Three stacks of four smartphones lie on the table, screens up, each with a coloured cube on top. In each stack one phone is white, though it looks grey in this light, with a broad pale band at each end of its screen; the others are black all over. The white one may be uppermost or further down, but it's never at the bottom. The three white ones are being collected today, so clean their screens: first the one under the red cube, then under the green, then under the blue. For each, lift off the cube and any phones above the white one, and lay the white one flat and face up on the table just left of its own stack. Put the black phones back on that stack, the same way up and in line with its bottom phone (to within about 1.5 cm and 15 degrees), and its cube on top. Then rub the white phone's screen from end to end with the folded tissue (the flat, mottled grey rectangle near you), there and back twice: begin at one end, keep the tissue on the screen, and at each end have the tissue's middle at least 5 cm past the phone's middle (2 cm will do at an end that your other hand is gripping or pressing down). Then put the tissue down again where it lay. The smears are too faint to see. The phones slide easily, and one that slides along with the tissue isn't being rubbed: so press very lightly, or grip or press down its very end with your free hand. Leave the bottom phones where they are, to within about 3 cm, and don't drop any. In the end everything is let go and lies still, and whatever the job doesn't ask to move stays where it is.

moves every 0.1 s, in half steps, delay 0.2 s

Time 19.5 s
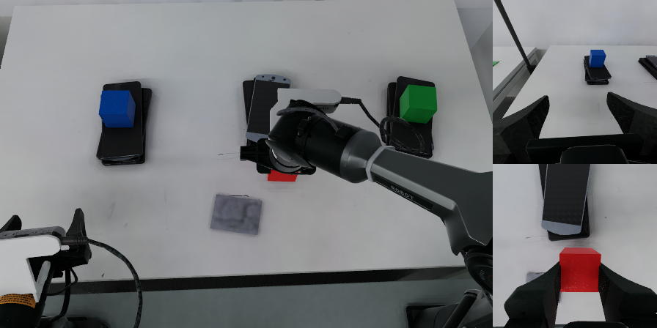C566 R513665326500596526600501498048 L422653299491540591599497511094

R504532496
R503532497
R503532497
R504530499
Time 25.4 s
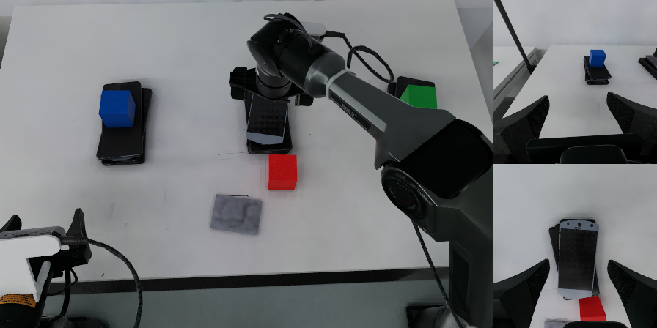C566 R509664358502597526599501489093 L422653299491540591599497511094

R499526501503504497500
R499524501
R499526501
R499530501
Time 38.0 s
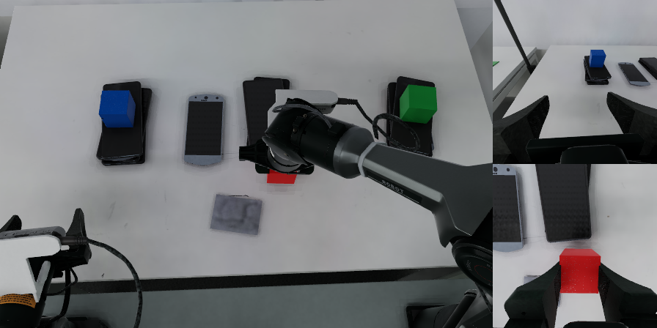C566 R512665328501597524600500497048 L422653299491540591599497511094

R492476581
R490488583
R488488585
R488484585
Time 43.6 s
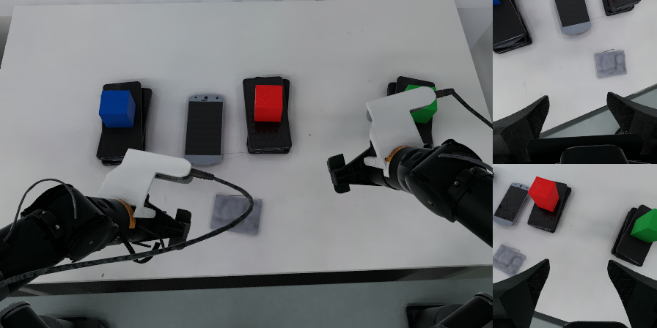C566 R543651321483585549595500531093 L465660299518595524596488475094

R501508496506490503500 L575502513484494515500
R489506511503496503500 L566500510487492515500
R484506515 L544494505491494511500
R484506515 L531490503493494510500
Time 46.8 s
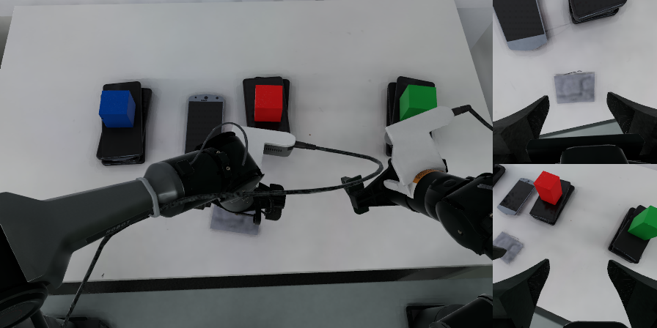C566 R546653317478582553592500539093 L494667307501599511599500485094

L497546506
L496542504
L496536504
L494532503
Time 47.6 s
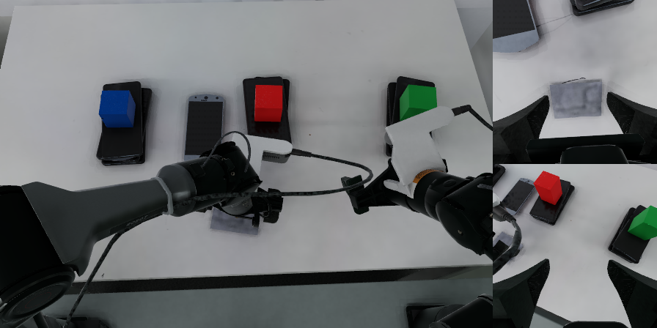C566 R546653317478582553592500539093 L493676309501599511599500484094

L496520501
L496516501497498500491
L494514503497496500491
L494514503497498500495
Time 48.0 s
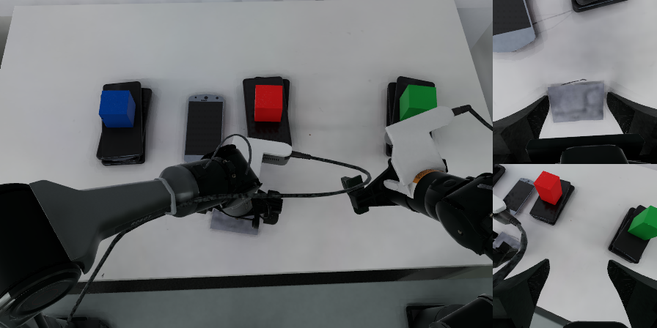C566 R546653317478582553592500539093 L493678309501599511599501484094

L494514500
L496510499
L499508499
L499504499500498500491
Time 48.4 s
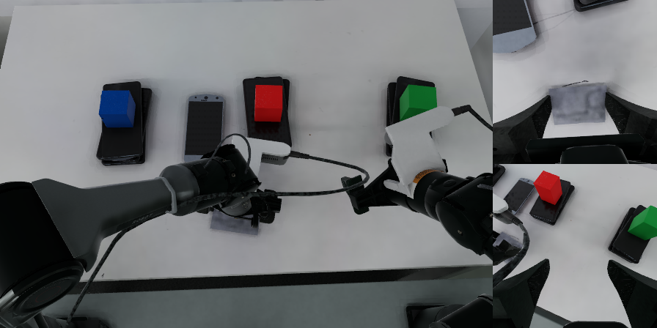C566 R546653317478582553592500539093 L493679309501599511599501484086

L499504499500498500491
L499504499499498501494
L499504499500500500495
L499504499
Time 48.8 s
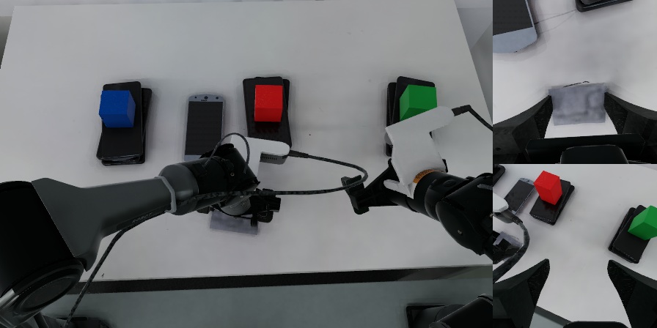C566 R546653317478582553592500539093 L493679310501599511599501485081

L499504499
L499504499500500500506
L499504499
L499504499
L499504499
L499504499
L499504499
L499504499
L499504499
L499482501
L497460506500498500500
R486504500499496504500 L487446527499494501500
R472508500499492507500 L478434549500492500500
R465512498500490508500 L476436558501492499500
R446516500501486513500 L473450566501494499500
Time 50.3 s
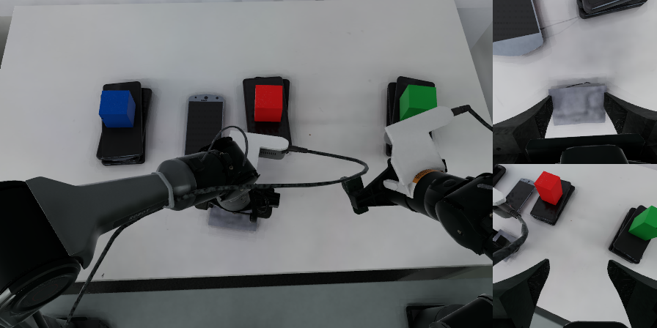C566 R546653317477582552592501539093 L492676312500600510599501487081

R429518500501484516500 L473462572501494499500
R419516501503484520500 L471470573501494499500
R414512501506484520500 L470478575500494500500
R411508501508484520500 L468478573499494501500
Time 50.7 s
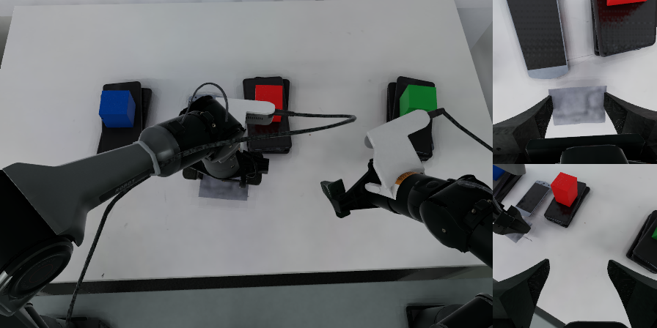C566 R537656317467580550589508545093 L487670323501599510600500491081

R409506502510486521500 L470476575500494500500
R438500502508490514500 L480480551
R436496504511492514500 L480482551500496500500
R428494504514494514500 L477484559500494500500
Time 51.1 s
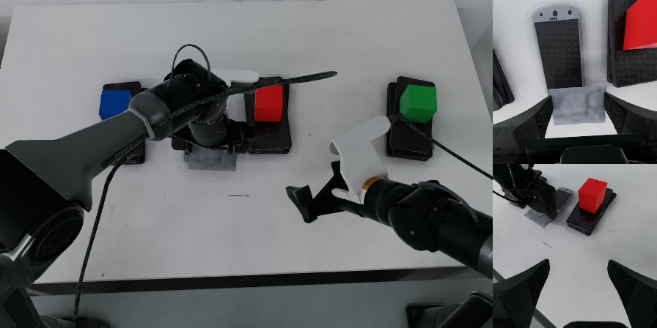C566 R522659316455575549583515553093 L482669336500600510600501496081

R412492505517492517500 L474484571501494499500
R436486507515498513500 L478484552
R433482509520498511500 L490482527
R425478509524498510500 L499480507
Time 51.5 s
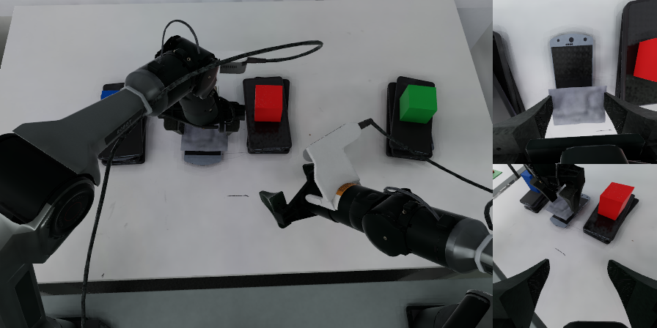C566 R511661316448570549579518558093 L477669345499600509600501499081

R411478509527498510500 L506478500
R433474509523498509500 L506478500
R433474509523498509500 L506478500
R425474507525498509500 L506480500
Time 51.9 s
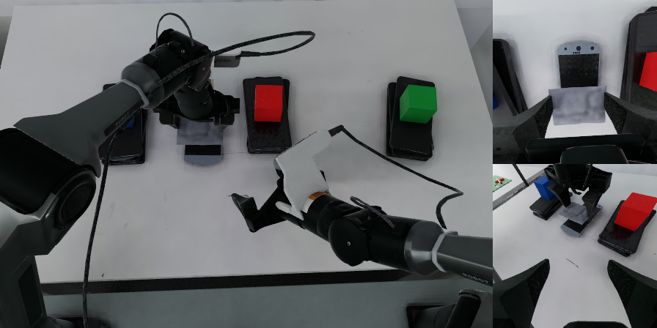C566 R501662316445565553578516560093 L476670347499600509600501500081

R409474502530496507500 L506482500
R434470504524498507500 L503486500
R433470509524498507500 L503490500
R425472515524498507500 L503494500
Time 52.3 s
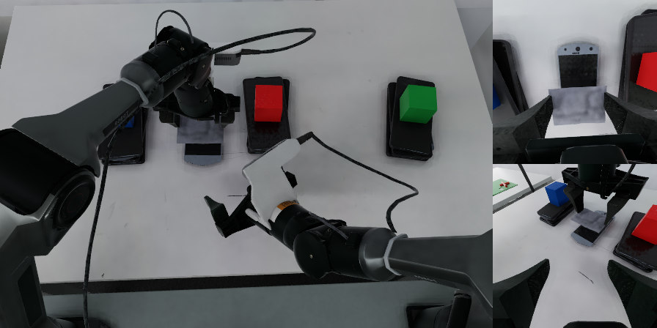C566 R490663316444559559577511562093 L476669347499600509600501500081

R415472516525496509500
R432468511521496507500
R448466521517496509500
R457464528514498509500
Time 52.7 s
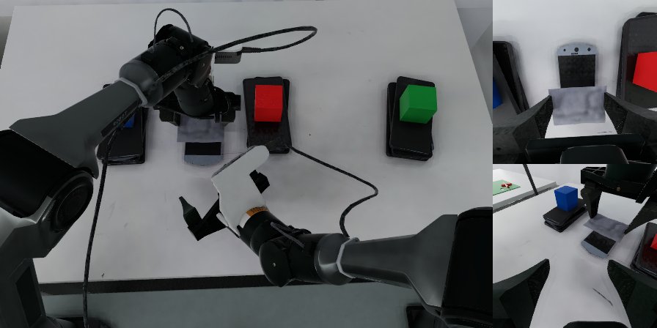C566 R478666317444553564577504564093 L476667347499600510600501500081

R462462532513498510500
R466460531513498510500
R470456530513496510500
R473454527513496510500
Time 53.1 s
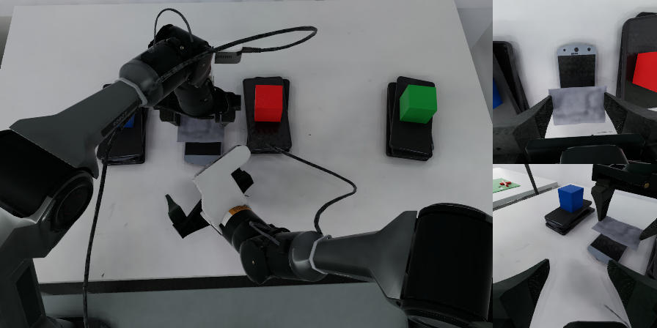C566 R473669320444552565577502564093 L477667347499600510600501500081

R473450524513496510500
R474450522513498510500
R476450521511498511500
R476448521513496510500
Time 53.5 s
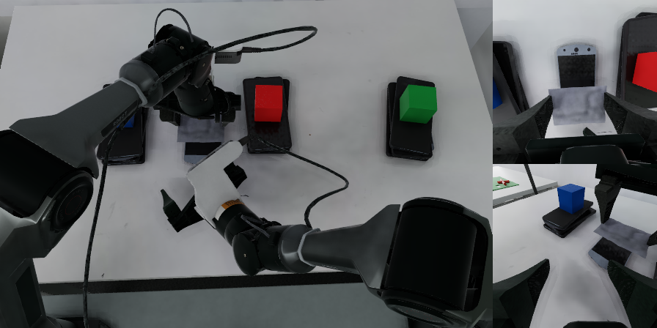C566 R471670322444551565576500565093 L477667347499600510600501500081

R480446517511496511500
R483442514511496511500
R486442511510498510500
R487442510510498510500
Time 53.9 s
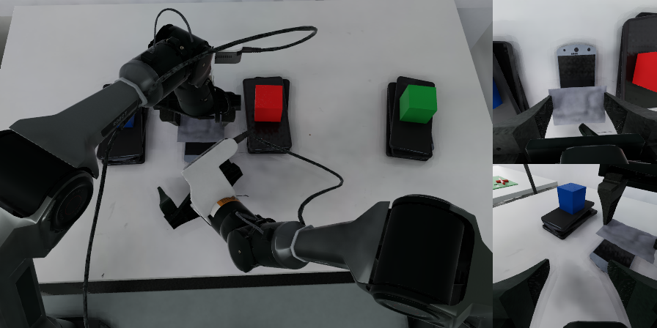C566 R469671324444551566576499565093 L477667347499600510600501500081

R487442510508498511500
R489444508508498511500
R489450508508498511500
R491462506507498507500
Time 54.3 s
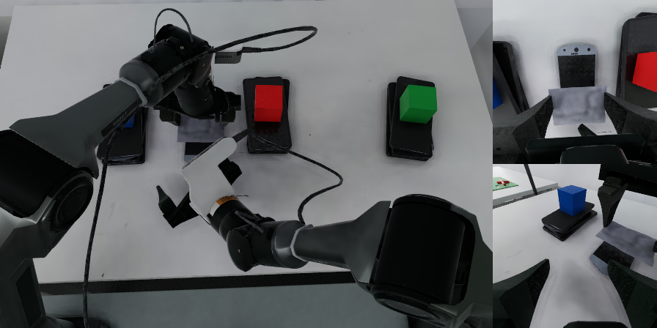C566 R468670325444550566576499565093 L477667347499600510600501500081

R494478503504500504500
R499488501
R500496500
hold
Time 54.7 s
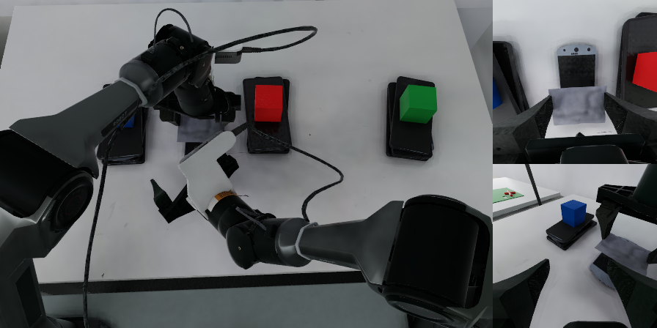C566 R467665325441546567575500566093 L477667347499600510600501500081

hold
hold
hold
hold
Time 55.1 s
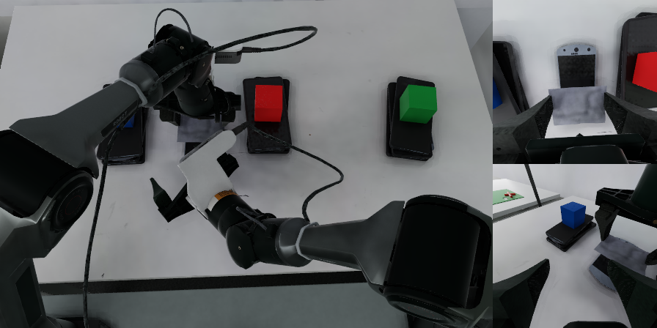C566 R467664326441545567575500566093 L477667347499600510600501500081

hold
hold
R501518501 L501510499
R503534503 L503520497499502501500
R501550501 L503532497
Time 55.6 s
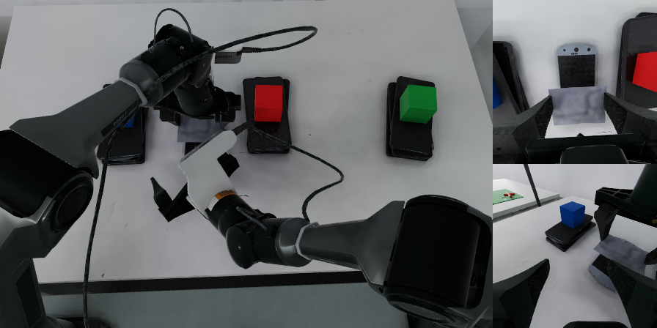C566 R467664326442545567576500565093 L477667347499600510600501500081

R503562500 L503542494
R504548499 L501540496
R507542499 L499540496
R507538499 L499538496
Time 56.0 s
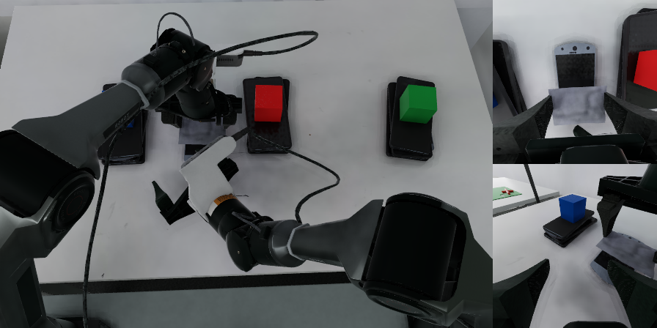C566 R467670326442545568576500565093 L477669347500600510600501499081

R504530499 L499534496
R506530497496500496500 L499532496
R507530496494500494500 L499530496
R509532494493500493500 L499528496
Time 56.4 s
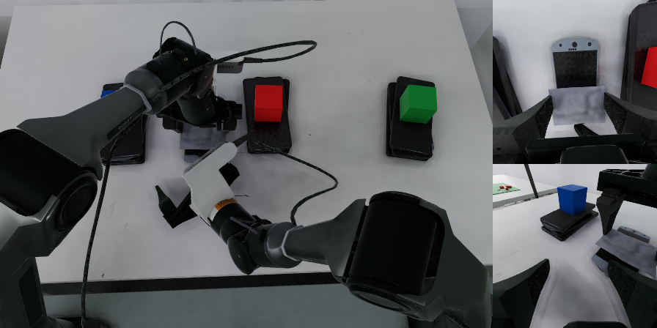C566 R467674326442545567576500566093 L477672346500600510600501498081

R509530494493500496500 L499526496
R510536493492500494500 L499524496
R510542493490500493500 L497524497
R511548492489500491500 L497524497
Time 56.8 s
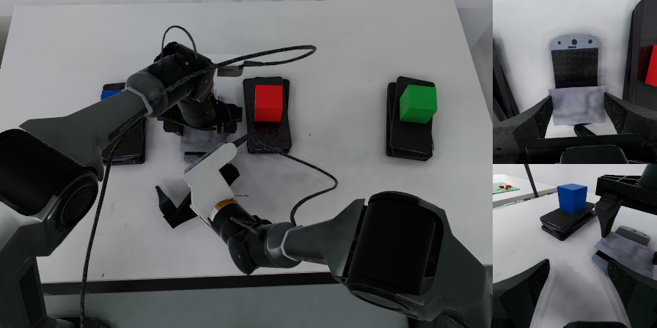C566 R467675326442545567575500566093 L477674346500600510600500498081

R513552490487500490500 L497524497
R513550490487500490500 L497522497
R514550489487500490500 L497520497
R514550489487500490500 L497518497
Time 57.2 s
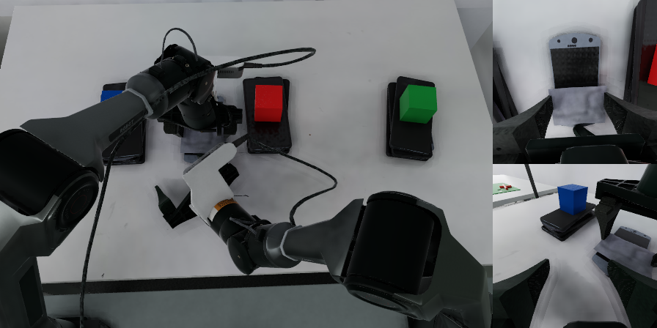C566 R467675326441545568575499566093 L477675345500600510600500498081

R514550489487500490500 L497518497
R514550489487500490500 L499514499
R514550489487500490500 L499510499
R514548489487500490500 L499506499
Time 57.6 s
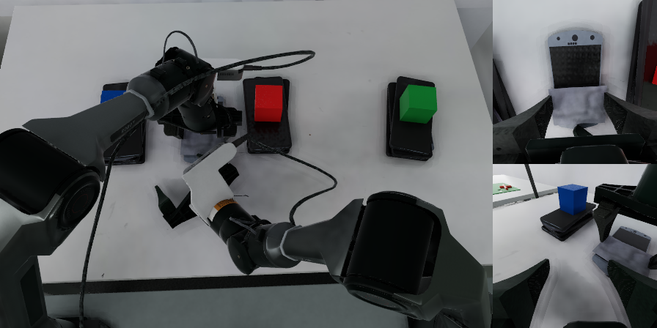C566 R467675326441545568575499566093 L477676345500600509600501499081

R514548489487500490500 L499506499
R514548489487500490500 L499506499
R514548489487500490500 L499504499
R514548489487500490500 L499504499
R514548489487500490500 L499504496
R514548489487500490500 L496502501
R514548489487500490500 L493500504
R514548489487500490500 L491496517
R514548489487500490500 L490494527
R514548489487500490500 L493492544
R514548489487500490500 L491490554
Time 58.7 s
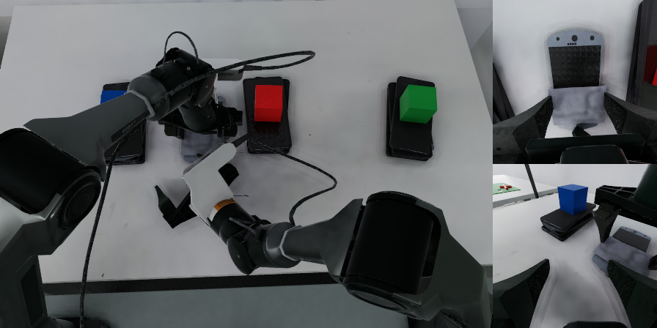C566 R467675326441544568575499566093 L477676346500600510600500499081

R514548489487500490500 L491490559
R514546489487500490500 L491490559
R514548489487500490500 L494488559
R514548489487500490500 L495488558
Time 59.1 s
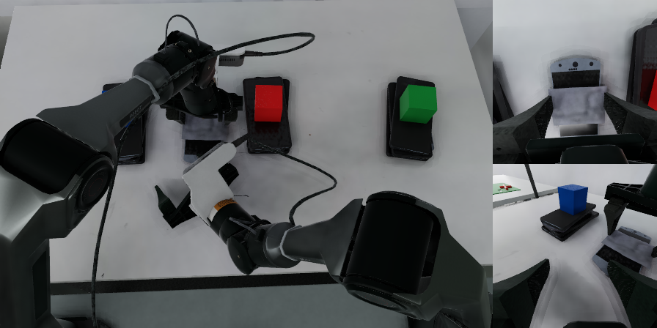C566 R467675326441544568575499566093 L477676354499599510600501498081

R514548489487500490500 L497488554
R514548489487500490500 L497486551
R514548489487500490500 L495490541
R514548489487500490500 L494488531
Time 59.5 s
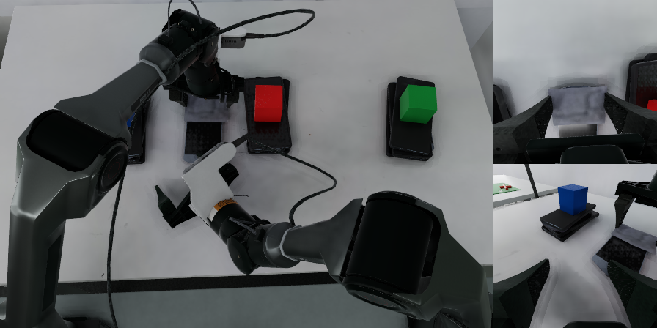C566 R467675326441544568575499566093 L478676364499600510600501498081

R514548489487500490500 L493490518
R514548489487500490500 L491490508
R514548489487500490500 L493492496
R514548489487500490500 L494494486
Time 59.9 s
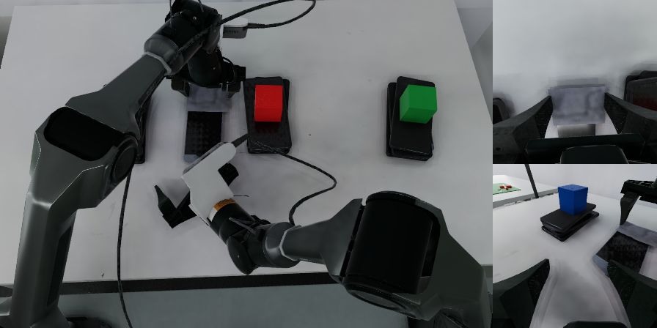C566 R466675326441544568575499566093 L478677369499600509600501498081

R514548489487500490500 L493498470
R514548489487500490500 L493500453
R514548489487500490500 L490502439
R514548489487500490500 L493502431
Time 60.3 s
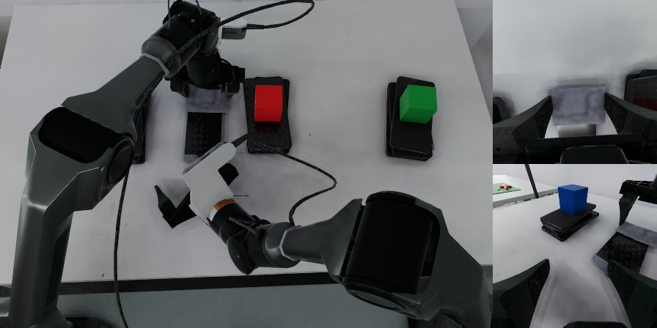C566 R466675326441544568575499566093 L478676367500599511600500498081

R514548489487500490500 L496502428
R514548489487500490500 L496502425
R514548489487500490500 L496502428
R514548489487500490500 L496504434
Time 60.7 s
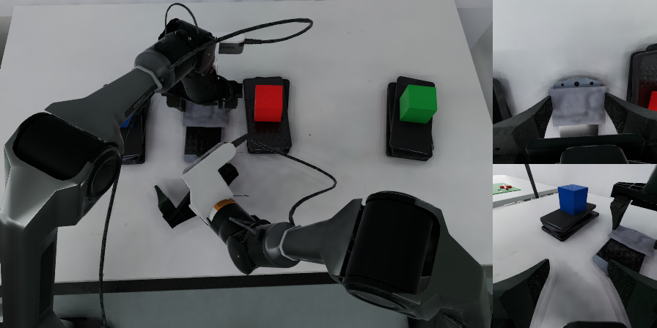C566 R466675326441544568575499566093 L477677360500599512600500498082

R514548489487500490500 L498504446
R514548489487500490500 L496502453
R514548489487500490500 L496504459
R514548489487500490500 L495502460
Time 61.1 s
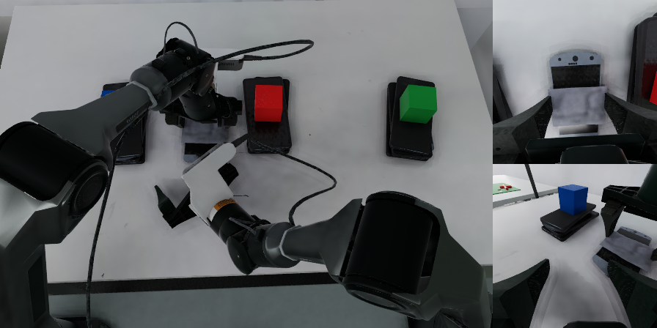C566 R466675326441544568575499566093 L477677351500599512600500498082

R514546489487500490500 L496502465
R514548489487500490500 L496502467
R514548489487500490500 L495502469
R514548489487500490500 L495504469
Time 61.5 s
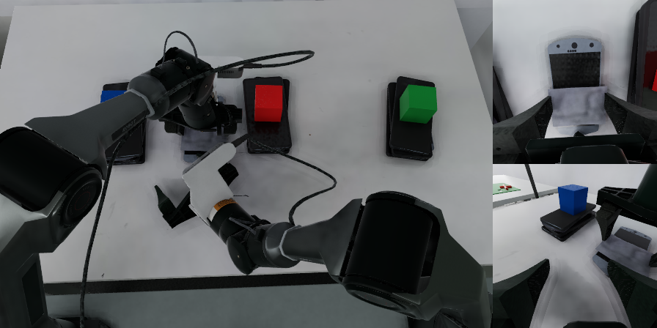C566 R466675326441544568575499566093 L477677347500599512600500498081

R514548489487500490500 L495504469
R514546489487500490500 L495502475
R516548487487500490500 L494502480
R514548489487500490500 L496502484
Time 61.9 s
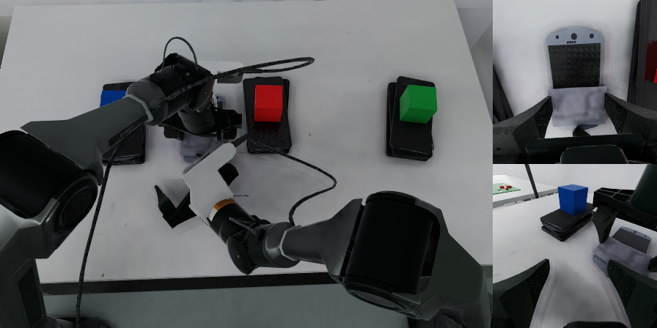C566 R466675326441544568575499566093 L477677345500599512600500498081

R514548489487500490500 L494504483
R514548489487500490500 L496502484
R514548489487500490500 L494502486
R514548489487500490500 L500500500500500500500
R516548487487500490500
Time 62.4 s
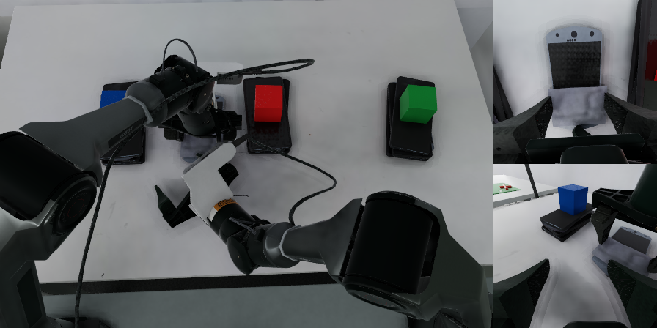C566 R466675326441544568575499566093 L477677344500599512600500498081

R514548489487500490500
R514548489487500490500
R514548489487500490500
R514548489487500490500
R514548489487500490500
R514546489487500490500
R516548487487500490500
R514548489487500490500
R514548489487500490500
R516548487487500490500
R514548489487500490500 L493498507497500500500
R514546489487500490500 L489496514496500501500
R516548487487500490500 L487494530
R516548487487500490500 L490492541
R514548489487500490500 L491492559
R514548489487500490500 L492492569
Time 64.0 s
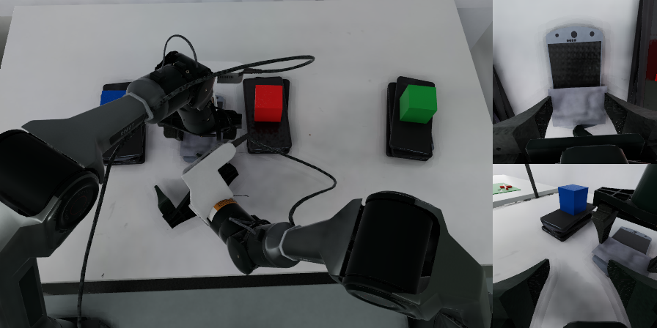C566 R466675326441544568575499566093 L477677345500600509600501497081

R516548487487500490500 L495492575
R516548487486500491500 L497490576
R514548489486500491500 L498492578
R514548489486500491500 L500490576
